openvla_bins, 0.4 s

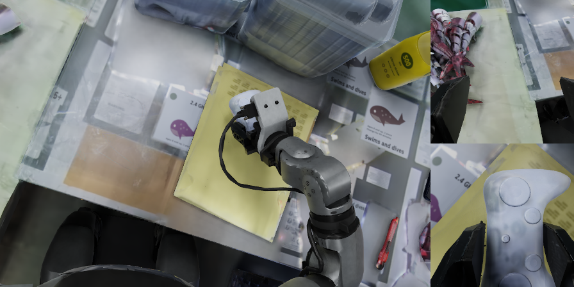R 58 -43 699, -42 -43 80, 90 -33 29, 48. L -359 12 430, 26 -58 77, 86 50 9, 80. Camera 704, 24 -15 -96

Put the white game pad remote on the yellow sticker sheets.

134 139 158 129 127 123 16 128 128 128 128 128 128 255
